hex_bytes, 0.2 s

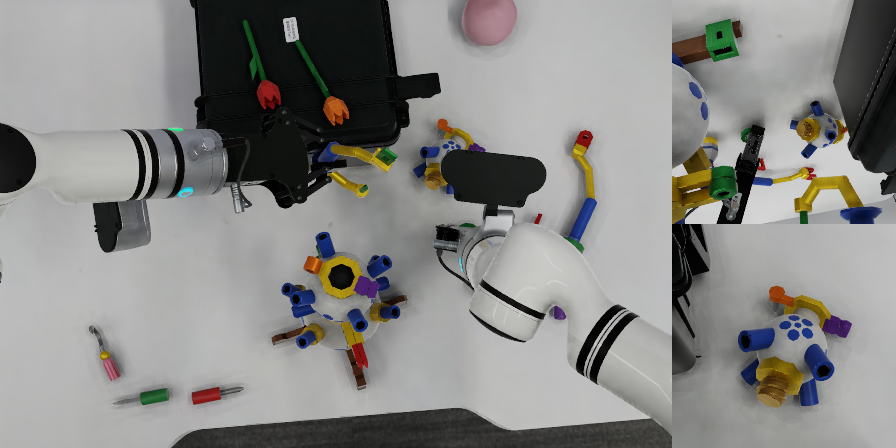R 156 955 251, 4 92 38, 99 0 -11, 32. L -6 770 281, 76 60 25, -18 -18 97, 14. Camera 977, 0 96 27, 100 0 0

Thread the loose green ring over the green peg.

85D7C26AF8147C67B2FFF77D7D56DD85D7CC74EFFF
